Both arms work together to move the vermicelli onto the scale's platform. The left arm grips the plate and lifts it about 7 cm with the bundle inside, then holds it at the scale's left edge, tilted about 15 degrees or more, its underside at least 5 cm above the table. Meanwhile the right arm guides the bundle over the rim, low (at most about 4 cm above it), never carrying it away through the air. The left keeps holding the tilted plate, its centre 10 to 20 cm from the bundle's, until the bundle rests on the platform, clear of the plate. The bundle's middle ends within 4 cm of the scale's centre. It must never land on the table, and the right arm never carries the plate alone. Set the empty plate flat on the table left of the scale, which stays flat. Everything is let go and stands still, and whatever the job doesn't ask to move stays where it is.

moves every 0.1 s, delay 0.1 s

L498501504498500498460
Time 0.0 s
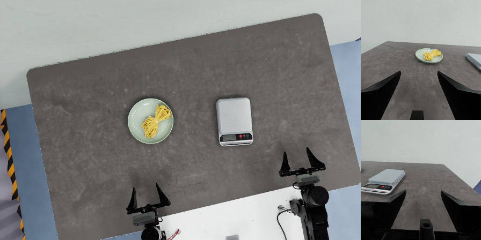C587 R613769232484528595598497517088 L464764199481525595598497521081

L496502508496501496460
L492500518492503492462
L489498527489504488481
L484496537486505484492
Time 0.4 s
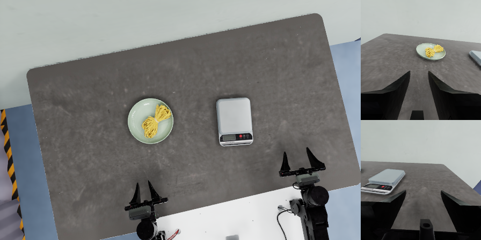C587 R613769232484528595598497517088 L460767204484540590597490522037

L480497541484506482500
L478499542482506482500
L479503540480507481500
L480506538478507481500
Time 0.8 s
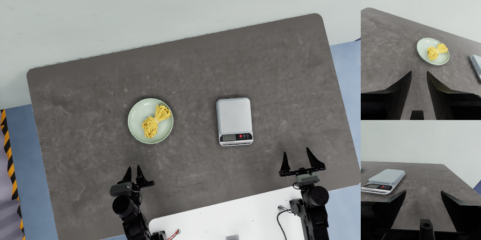C587 R613769232484528595598497517088 L450766221501562578593471521036

L482508536478506480500
L485511534477506480500
L487514532476506479500
L493518529475506478500
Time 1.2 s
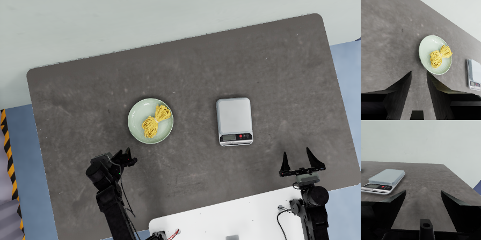C587 R613769232484528595598497517088 L441769238523579557586456527036

L498521525475506477500
L504521517478505480500
L509520510481505483500
L510514505487504488500
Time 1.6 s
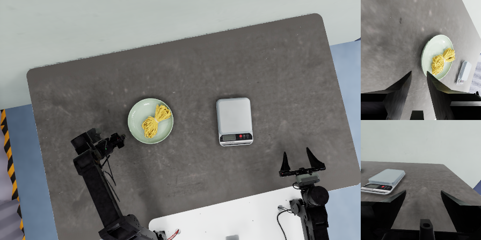C587 R613769232484528595598497517088 L438776247543583534576446537036

L510511502491503491500
L507506500495502494500
L505504499498501496500
L504503498499501497500
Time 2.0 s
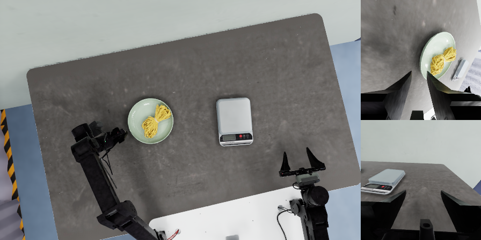C587 R613769232484528595598497517088 L440778249549583527573444539036

L504503499
L503503499
L503503499
L503503499
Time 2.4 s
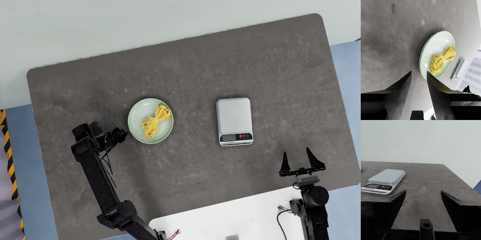C587 R613769232484528595598497517088 L440778248550582527572443539036

L502502499
hold
hold
hold
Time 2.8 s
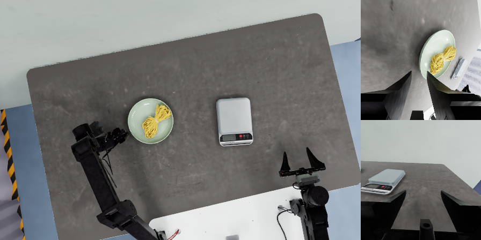C587 R613769232484528595598497517088 L441779248551582526572442539036

hold
L501503503
L502506505
L506514509
L510520513
L511522512
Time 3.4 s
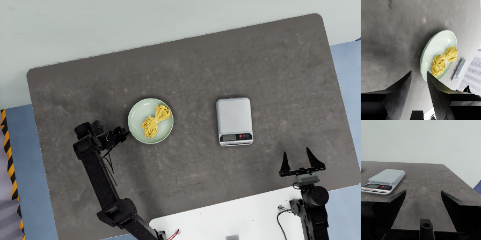C587 R613769232484528595598497517088 L443784250552582526572442539036

L509518509
L505511506
L501507504
L500503502
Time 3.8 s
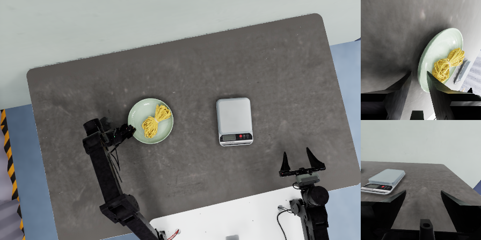C587 R613769232484528595598497517088 L446789253552582526572442538036

hold
hold
hold
hold
hold
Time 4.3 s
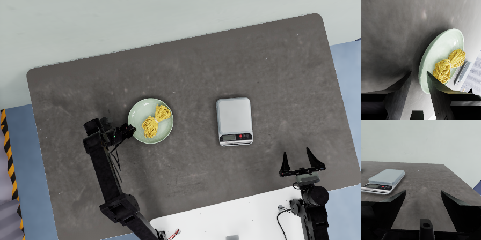C587 R613769232484528595598497517088 L446789253552582526572442539036

hold
R500500500500500500468 L499500500500500500465
R500500500500500500468 L499500500500500500465
R500500500500500500482 L500500500500501500480
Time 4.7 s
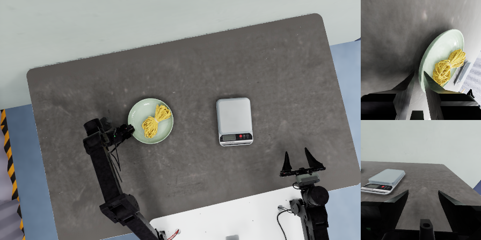C587 R613769232484528595598497517059 L446789253552582526572442539006

L500500500500501501495
L500499501500500500495
L499500501500500500495
hold
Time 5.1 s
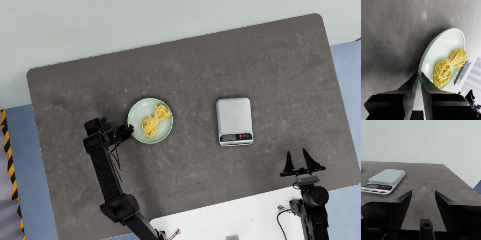C587 R613769232484528595598497517057 L446789253551582526572443539006

R495499502498501501500 L501496500
R490498504496501502500 L501491500
R478492509491504505500 L501479500
R468486513488506509500 L501469501
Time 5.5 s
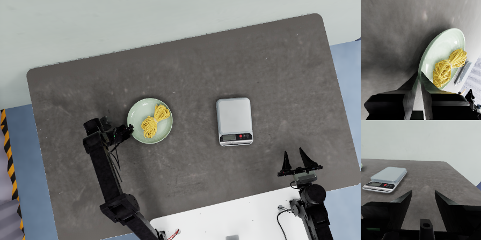C587 R607770232482537591598500519057 L446787253551583525573444540006

R459481518486508512500 L508456500
R454480520483510513500 L513448498501499499495
R450481520481510513500 L531460495501496499495
R449484519479509512500 L547476493501494498495
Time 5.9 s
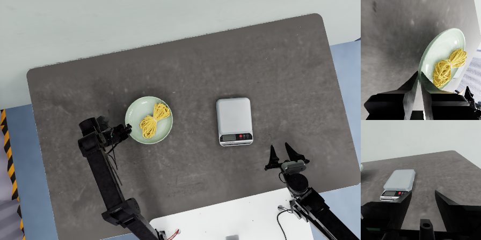C587 R588762240482554582598517510057 L449772252549583527572444541006

R450487517478509512500 L555487495500494501495
R449488515478508511500 L551488498501493504495
R448489514477507511500 L547486498501492508495
R448490513477507511500 L546485498501492510495
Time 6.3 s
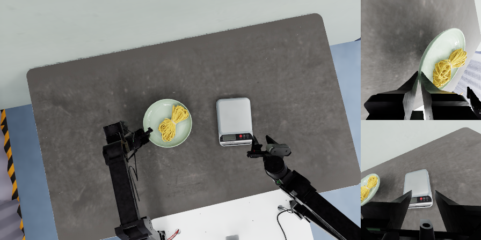C587 R567754248480571567595532494057 L471769248544586527572449546006

R449493513476507511500 L544485499501492512495
R449496512475506511500 L543485499501492513495
R450498511474506511500 L538486499501492513495
R452501511474507511500 L535487499501492513495
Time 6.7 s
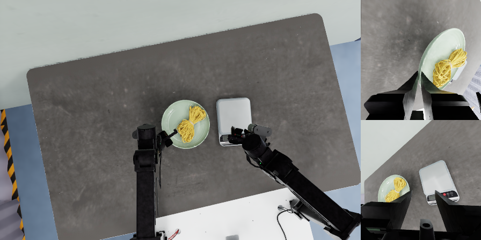C587 R545749255471584545587543476057 L489765246527592528577462551006

R457507509474507510500 L526488500501493511495
R462511508475506509500 L520488501502494509495
R472514505478505507500 L512491502502495507495
R479516502482504505500 L505494503502495505495
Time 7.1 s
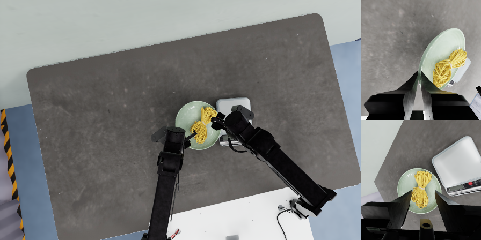C587 R529750260460589522578545457057 L499762245515595528579472554006

R488513500487503503500 L501496503502497503495
R493511500491502502500 L499495504502498501495
R497508500495502500500 L499495505503498500495
R499508500497501499500 L498496504503498500495
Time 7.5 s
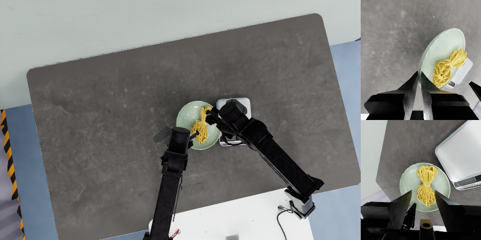C587 R525751260457589514574544449057 L500762245512595528579474556006

R501507499 L498496505503498501495
R501507499 L498495505503499501495
R501507499 L499495504
R501507499 L500496503
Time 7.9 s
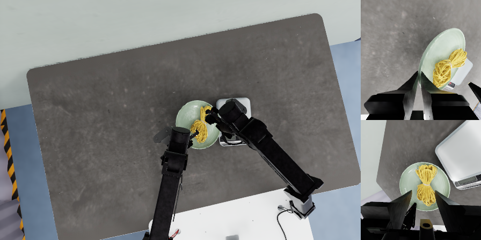C587 R525752260457589513574544449057 L499762245512595529579474556006

R501506500 L500497502
R500504500 L500498501
hold
hold
